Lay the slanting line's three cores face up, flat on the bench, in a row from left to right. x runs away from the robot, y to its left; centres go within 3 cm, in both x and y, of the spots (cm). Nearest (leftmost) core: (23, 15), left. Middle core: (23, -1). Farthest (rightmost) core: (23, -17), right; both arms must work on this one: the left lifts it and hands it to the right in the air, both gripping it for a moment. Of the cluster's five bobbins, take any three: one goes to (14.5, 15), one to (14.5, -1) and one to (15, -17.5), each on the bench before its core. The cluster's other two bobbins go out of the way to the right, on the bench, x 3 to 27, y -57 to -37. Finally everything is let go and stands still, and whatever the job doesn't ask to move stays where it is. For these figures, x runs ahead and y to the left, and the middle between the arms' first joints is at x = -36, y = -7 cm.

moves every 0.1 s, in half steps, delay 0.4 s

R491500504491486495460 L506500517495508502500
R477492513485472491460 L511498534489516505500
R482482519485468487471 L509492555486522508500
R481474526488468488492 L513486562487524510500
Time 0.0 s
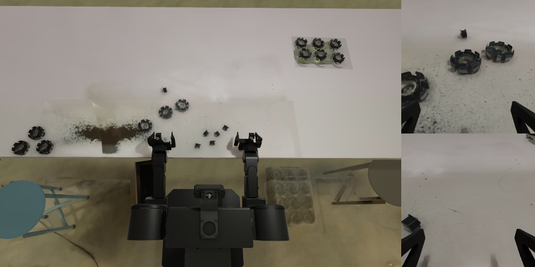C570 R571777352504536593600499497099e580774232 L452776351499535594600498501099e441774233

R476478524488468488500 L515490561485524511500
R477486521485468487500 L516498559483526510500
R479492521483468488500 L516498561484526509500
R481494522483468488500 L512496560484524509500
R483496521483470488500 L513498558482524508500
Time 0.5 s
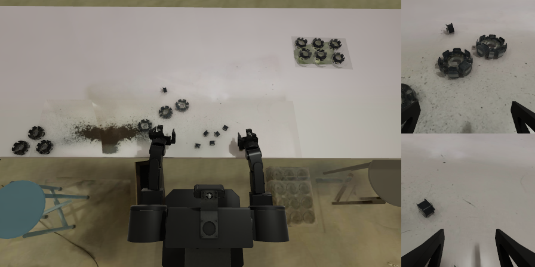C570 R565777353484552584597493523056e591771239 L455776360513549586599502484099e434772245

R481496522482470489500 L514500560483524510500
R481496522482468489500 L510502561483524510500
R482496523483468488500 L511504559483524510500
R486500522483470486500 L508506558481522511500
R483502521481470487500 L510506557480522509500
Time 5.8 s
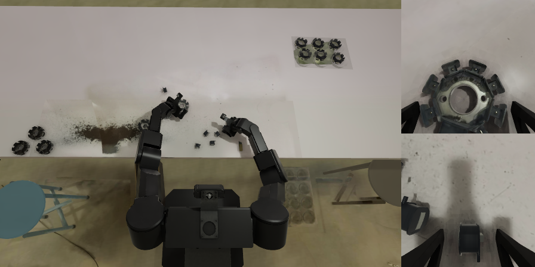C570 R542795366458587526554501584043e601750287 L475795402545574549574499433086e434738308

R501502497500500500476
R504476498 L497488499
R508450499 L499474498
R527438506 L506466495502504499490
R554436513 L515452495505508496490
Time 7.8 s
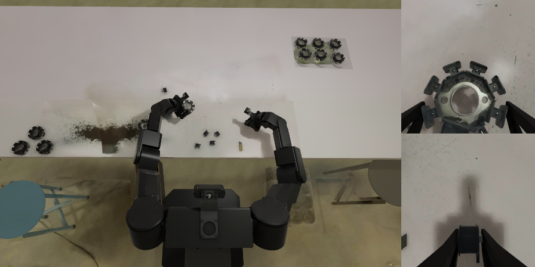C570 R575784370456586526552500586024e618737286 L485782393556576533552499415086e433738307

R545534506 L520486482501514497490
R528528503496506500490 L526484480503516497490
R513526501 L533486470501522497490
R509526500 L537486466501526497490
R503520501 L545480469502526495490
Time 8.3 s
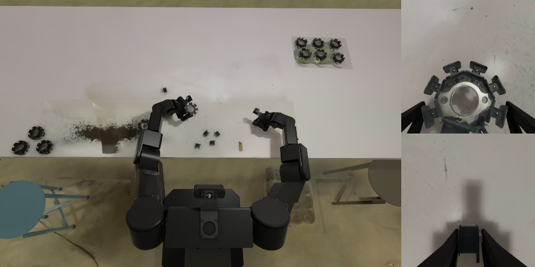C570 R590790372458587527554500584024e620733288 L490781388560576527541500409086e433738307

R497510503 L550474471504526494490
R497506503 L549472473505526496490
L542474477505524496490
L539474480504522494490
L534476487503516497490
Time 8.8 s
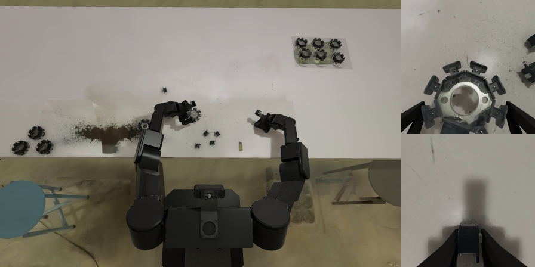C570 R591795372458587527555500584024e619732289 L496781379564576512522498402086e434737308

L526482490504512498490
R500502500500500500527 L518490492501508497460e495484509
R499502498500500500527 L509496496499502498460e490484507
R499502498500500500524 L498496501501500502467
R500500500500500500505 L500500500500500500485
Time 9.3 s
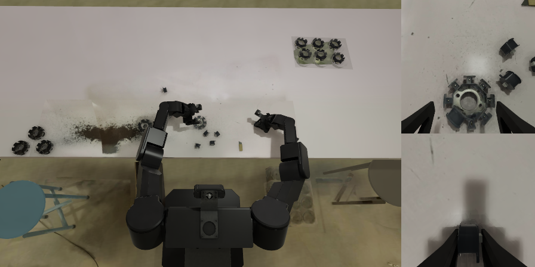C570 R591796372458587527555500584024e619732290 L504777374566575503506499400047e437736310

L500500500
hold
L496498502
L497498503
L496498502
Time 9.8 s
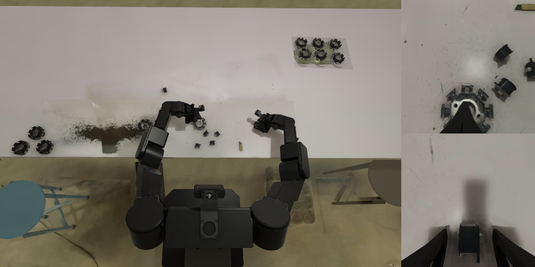C570 R591796372458587527555500584049e619732290 L507778373567574501504498400000e437734312

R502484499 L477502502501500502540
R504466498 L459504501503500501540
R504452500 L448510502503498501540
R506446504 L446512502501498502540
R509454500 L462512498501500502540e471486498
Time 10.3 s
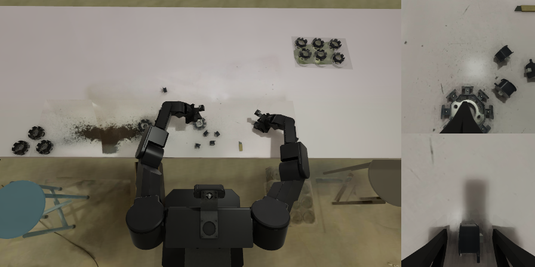C570 R591796372459587526555501584049e619732290 L507777373567574501503498400008e436734312

R507464497 L474510496500500500540e476484500
R505470498 L471506500501500502528
R505476498 L476500504503500501514
R504480500 L488502503
R501480502503502501500 L492510501
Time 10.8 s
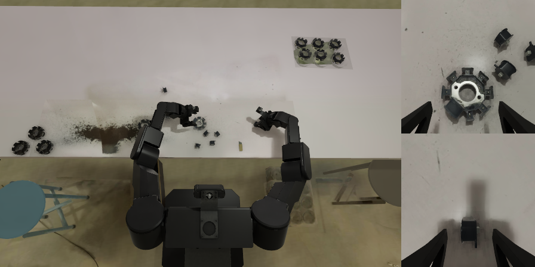C570 R591787372458587526555502583049e621731289 L498780373567574501503499400079e432732311

R499478503 L494514501
R499476503 L494516501e494484507
R500484500 L496510500e493484508
R504488500 L487504501
R504490500 L489498505
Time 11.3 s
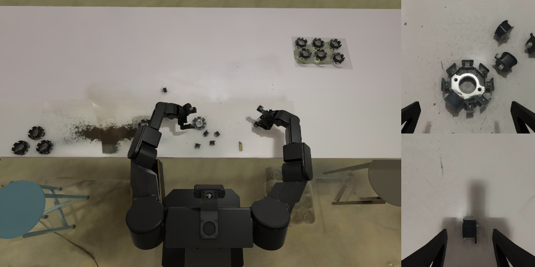C570 R591783373458587526556502583049e622730288 L496782373567574502502500400098e430731311

R506492499 L491498504
R506490499 L492498501
R506490499 L492498501
R504494500 L494498501
hold
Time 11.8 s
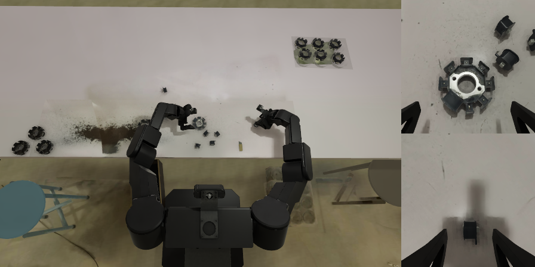C570 R590782373458587526556502583049e622730288 L496784373566575501502500400098e429729312

hold
hold
hold
L506514499
L513526499499500498500
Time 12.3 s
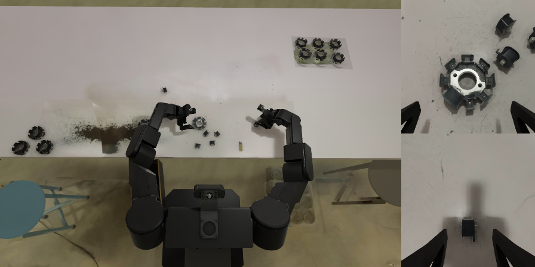C570 R591781373458587527556501583049e622730288 L495784373566575502503500400098e429729312

L514542496
L519542494
L521528493
L520522495
L516524497
L516518497
L521512497
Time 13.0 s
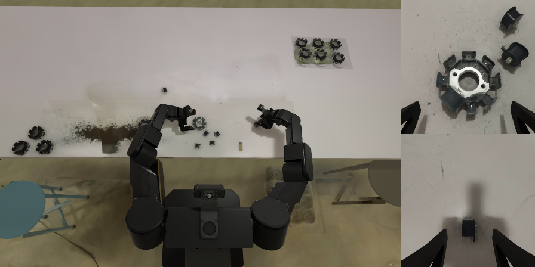C570 R591781373458587527556501583049e622730287 L496789373568574502504500400098e431729313

L520510500
L519508498
L519508498
L517508499
L516508497e513492509
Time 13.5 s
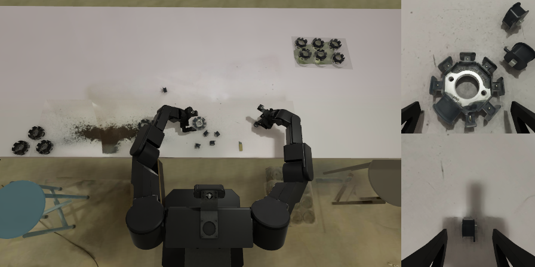C570 R591781373458587527556501583049e622730287 L498793373568574502504500400098e434729314

L516506497
L510502498
L507500501
L507500501
L506500499
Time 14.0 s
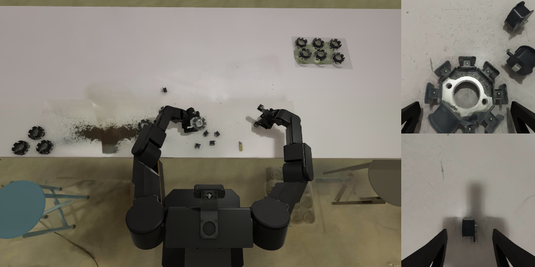C570 R591781373458587527556501583049e622730287 L501795373567574502504500400098e435729314

L508502499
L508502499
L508502499
L506500499
hold
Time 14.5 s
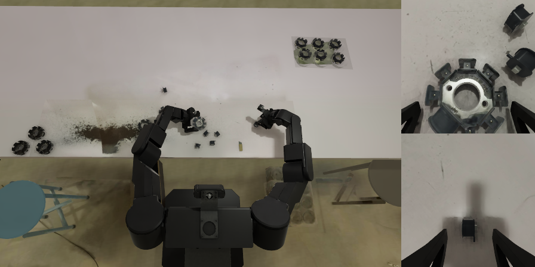C570 R591781373458587527556501583049e622730287 L501794373568574502504500400098e436728315

hold
hold
hold
hold
L500500500499500498460
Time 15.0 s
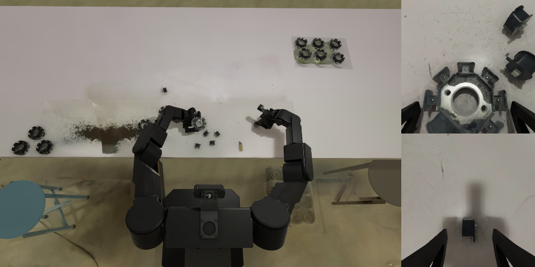C570 R591781373458587527556501583049e622730287 L502795373567574502503500400098e437728315

L500500500499500498460
L498500501500500500460
L498500501500500500460
L500500500500500500460
L498500501500500500460
R470494501502492505540 L499488498
R441490500503484512540 L497478499
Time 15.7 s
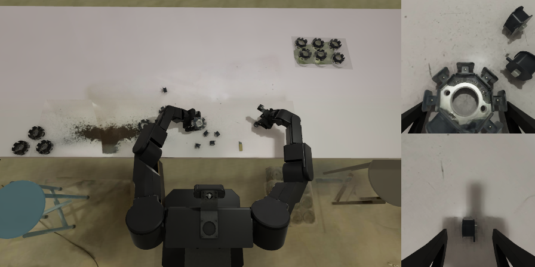C570 R591781373458587527556501583049e622730288 L502794373568574502503499400084e437728315

R420486503505480515538 L500468500
R407486507506480517518 L503458501501498493490
R407482507506480517507 L503454501501498493490
R433482508503486512500 L502466499502500495490
R434480510505484511500 L504470500
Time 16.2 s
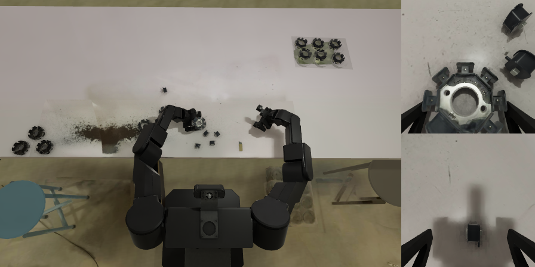C570 R585780372452584525549503587092e621731288 L502793372565576501502499400084e436728315

R426482507505482515500 L506466499
R414486508505482515500 L506460499501498493490
R435494507500486511500 L504470498501498493490
R443496506500486511500 L502476499501498493490
R438490508501486513500 L503478501
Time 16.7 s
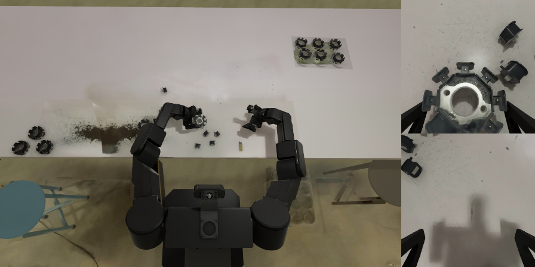C570 R567776372438575521535503594099e615733293 L503785373564576501503500400084e434728314

R423488509502484514500e467484539 L504476500e491494500
R435492507500486511500e475480533 L504480500
R445496505501486506500 L500490496
R437496506501486513500 L503486501
R417490507501482517500 L507480501
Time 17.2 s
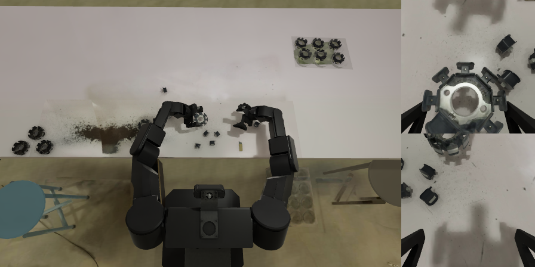C570 R550773373426566514521504598099e608733299 L505779374567574502504499400084e433728314

R436488509501488513500e466474537 L505482502
R444488512502492510500e474468534 L505482502
R455506503502488504500 L505484502
R452506502498490505500 L505484502
R446500502499490507500 L505484502
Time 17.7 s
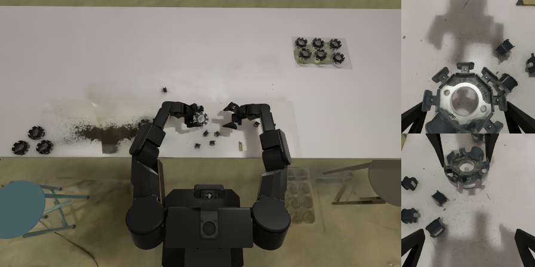C570 R533770373417556505507502600099e600731306 L505779373566575501504499400084e433728314

R458498504500492504500 L503484503
R472504506e481474522 L501490502
R478508505e488478517 L499492503
R485512500 L497494503
R488510503 L496498502
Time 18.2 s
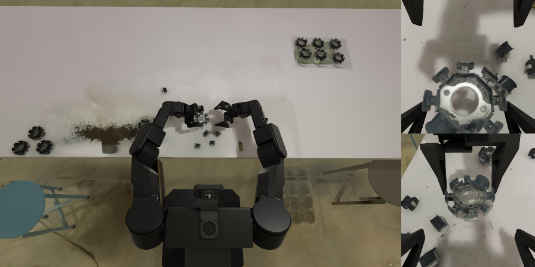C570 R523770373414552499498500600099e594726312 L506778373567575501503499400084e433728314

R484508503
R479510503
R481510502
R487510501
R495506502e495488509 Le499492503
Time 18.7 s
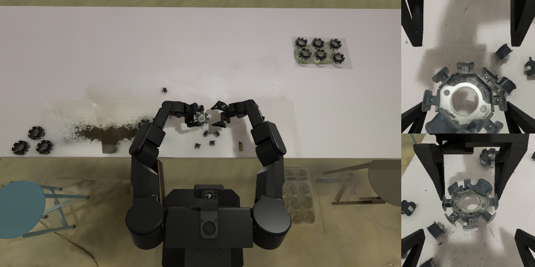C570 R520772373414552498498500600099e592724314 L505777373567574502503500400084e433727314

R498506501e497488508 Le499492503
R503504503 L497502499
R503498507
R503496507
R502498505
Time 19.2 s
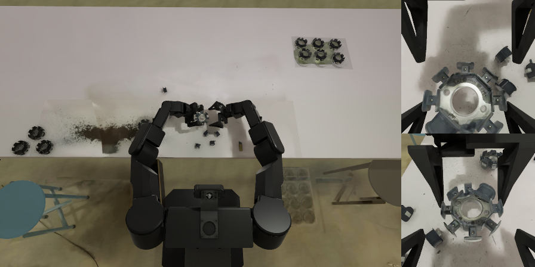C570 R516773373414551497497501600099e590724315 L506777373568574502504499400084e432727314

hold
hold
hold
hold
hold
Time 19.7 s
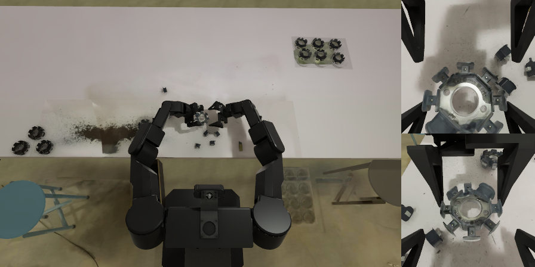C570 R517773373415552498498501600099e589723316 L506777373568574502504500400084e432727314

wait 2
R487508499
R476514500
R471516498
R470514496
R479512496
R486512498
R486512498
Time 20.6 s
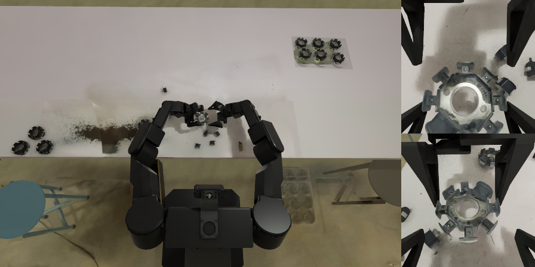C570 R515774374414552499499501600099e588723316 L506777373567574502503500400084e432727314

R482514495
R480512496
R485510496e490492507
R491508495e495492504
R500504496
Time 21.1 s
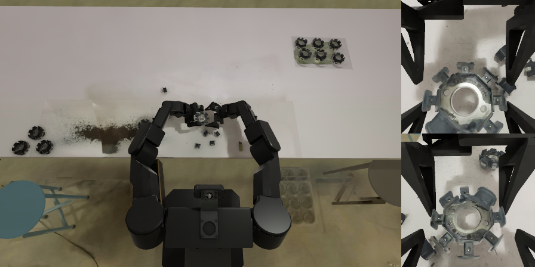C570 R511776374415552499499501600099e585723317 L506777373567574502503500400084e432727314

hold
hold
R497498499503498501460
R497498499503498501460
R499500498502498499460
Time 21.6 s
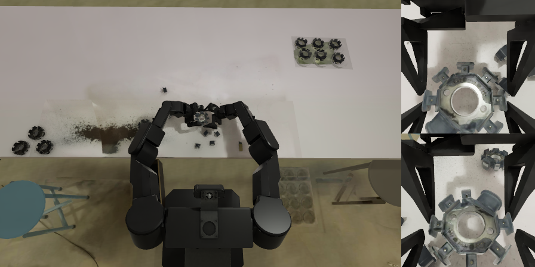C570 R509778373415552498498501600099e583723318 L506777373567574502503500400084e432727314

R500500500500500500460
R500500500500500500460
R500500500500500500460
hold
hold
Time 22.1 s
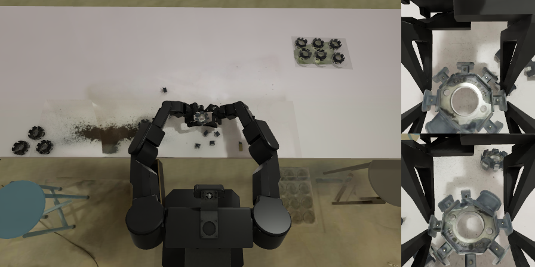C570 R509778374414551498498501600084e583723318 L506777373567574502503500400084e432727314

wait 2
L500500500500500500516
L500500500500500500516
L500502500500500500515
hold
L499504498
L499504498
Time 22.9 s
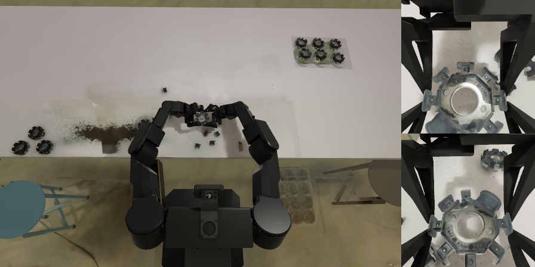C570 R509778374415552498498501600084e583723318 L506776373567574502503500400095e432726314

L501504497
R527500501 L486500498
R554500502500502500490 L474496496
R575506515500520496490 L447492500499496503500
R572504524501536497490 L434486499
R550502519503538507490 L428490500499488503500
R537514514501534506490 L428492506498478505500
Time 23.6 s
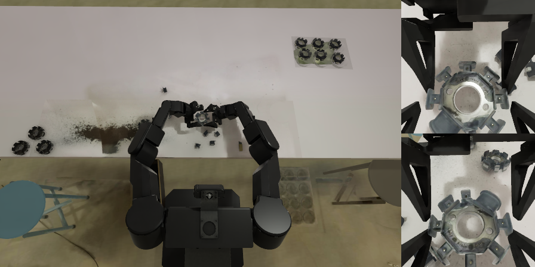C570 R513778373414552498498501600084e586724316 L504776374567574502504500400098e430726314

R517502508502518504490 L459496501499488503500
R513504514502520504490 L461510491496488502500
R522512530503532503490 L450512496495482504500
R517512512502520504490 L460508494499488503500
R514538496498520501490 L445508501497484503500
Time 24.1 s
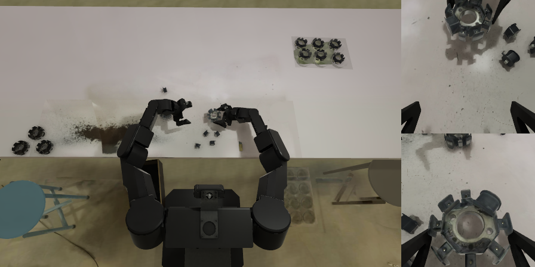C570 R528783380419554523529502596084e598732307 L486772376563577510515500401098e420724310

R510542508501532502490 L446508502497480503500
R500522500502520504490 L466508498498488501500
R490526487500506504490 L451512498497486503500
R492526497502506504490 L444510503495482504500
R493516503 L460508498496488502500
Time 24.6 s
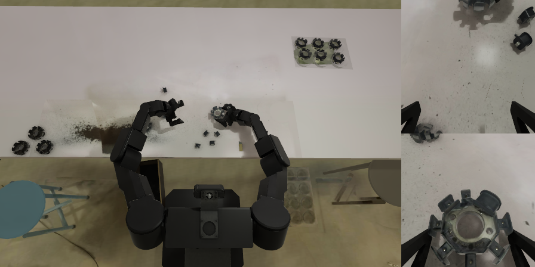C570 R534788387429554546554499584084e599737302 L475773378558580517530499405098e413724305

R489518496 L450512501497484503500
R494522496 L444514503495480504500
R498522495 L459512497496486502500
R495518494 L451514503497484503500
R491514495 L446516507495480504500
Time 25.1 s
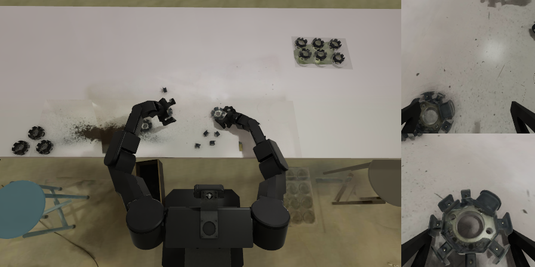C570 R533792386430552549557499582084e599741299 L462774380551583523542500409098e407724301

R491512495 L457516502495486504500
R493512494 L449524503495484504500
R493508494 L443530510495480504500
R493510494 L453540512495486504500
R493510494 L466544513496492502500
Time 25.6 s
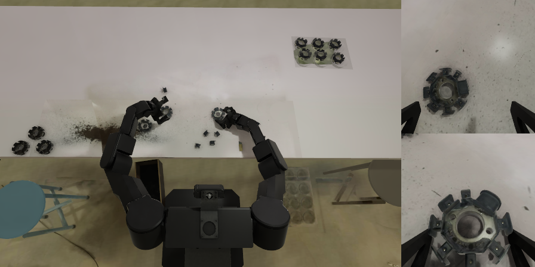C570 R534795386430552550558499582084e598741299 L451774382544585529554500416098e404723299

R495508494497500499517 L494538511
R494504496498500501517 L517532512
R497500497500498500515 L526516510
L518504505
R503474497 L505500502
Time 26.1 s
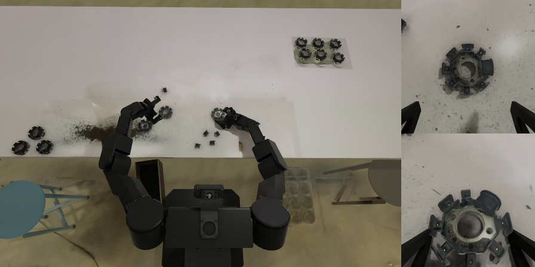C570 R534795386431552549558500582084e598742299 L440782385539586532563500423098e404723299

R505448496 L503502501
R499426478498510501500 L503502501
R506428464494520496500 L503502501
R488446435492522497464
R477454429491524495464
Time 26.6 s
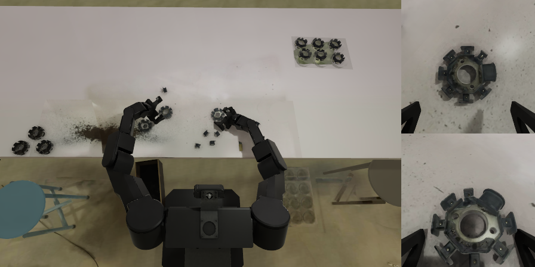C570 R532793385430554547557501582099e599743296 L443784386540586531562499422098e406724300

R471454425491526495477 L504500500
R468454429491526495500e478552442 L504500500
R465460428491524495500 L504500500
R458466427491526500500 L504500500
R467472427489526496500
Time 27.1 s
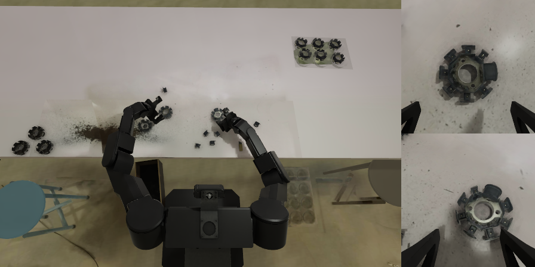C570 R535785376448565555576505565063e602751285 L443784386540586531563499422098e406724300

R469478426487526495500
R467480427488526497500
R464484424488526497500
R465490423487526495500
R464492431487524495500
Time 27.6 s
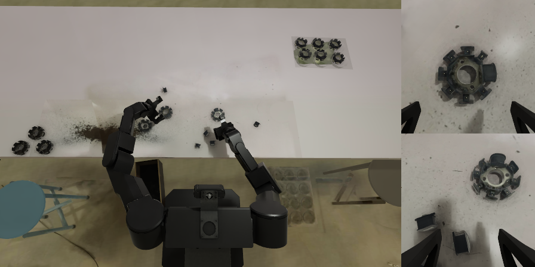C570 R532780360472577558592504539062e594762274 L443784386540586531562499422098e406724301

R473496455491514500500
R477502464494508501500
R490508463495510498500
R485510461495508498500
R483508466496506500500
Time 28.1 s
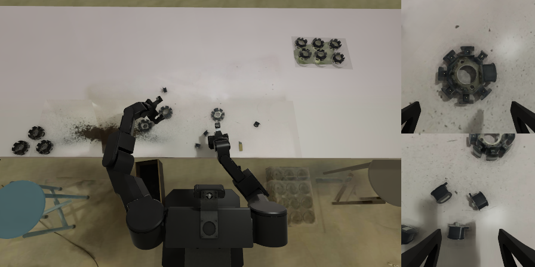C570 R525778343492585552599501513062e580769268 L443784386540586531562499422098e406724301

R487510482495504504500
R499512494e468512464
R508514503e486508478
R504520500
R499520498
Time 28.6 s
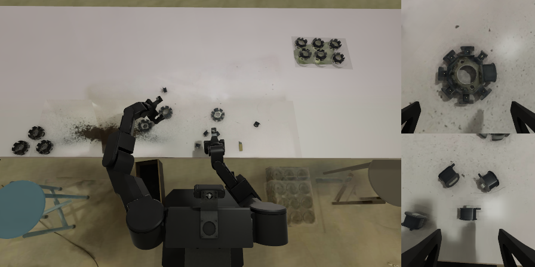C570 R522781335497587549600500506062e571773262 L443784386540586531562499422098e406724301

R500524500
R501522497
R502516495
R500512496
R500510496
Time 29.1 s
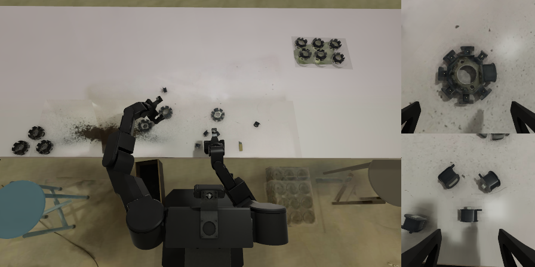C570 R523782337497586551600500506062e568774258 L443784386540586531562499422098e406724301

R500510496
R500510496
R500508496
R501506497
hold
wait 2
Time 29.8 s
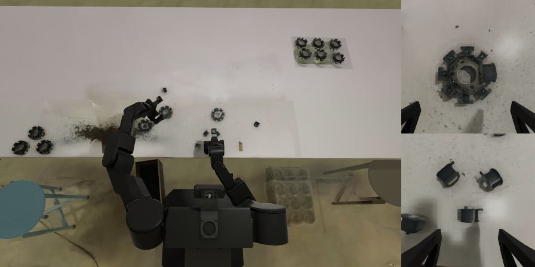C570 R523784337498587550600499506062e568774258 L443784386540586531562499422098e406724301

hold
R501512506 L508516503500502500500
R500524511 L513530505500504500500
R503536516 L518540505
R504538518 L511542504
R505526511 L499528503
R504518509 L500520504
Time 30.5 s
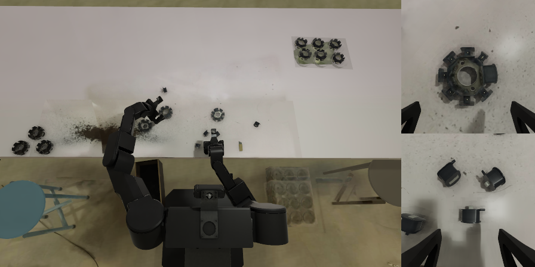C570 R522786338497587550600500506062e568774258 L445786387541586531561500420098e408724302

R500514511 L504516509
R501514508 L508514507
R501508508 L510512507
R500504509e508496512 L503510507
R500504509e508496514 L504508509
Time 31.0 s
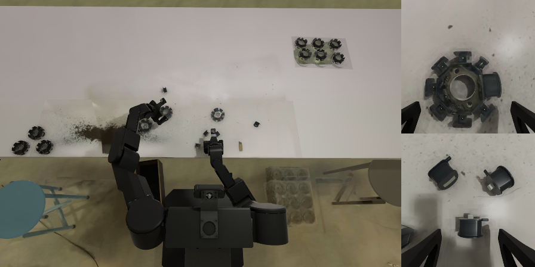C570 R523793340497587549600499506062e568774258 L448792389541586531561500421098e413724305

R501502508 L504506505
R505498511 L503506503
R506498513 L502508504
R504498514 L502508505
R506498513 L504504505
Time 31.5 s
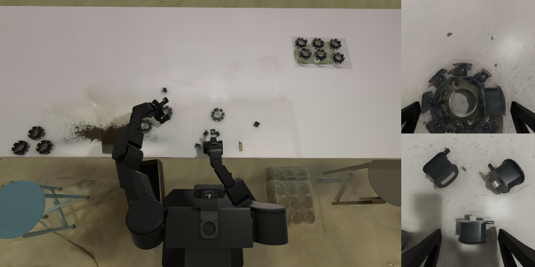C570 R522796340497588548600501506062e568774258 L451794391541586531561500420098e417723308

R505494511
R505494511e512494517 L496504500
R505492511e512494517 L493504499
R506492513 L496504500
R504492509
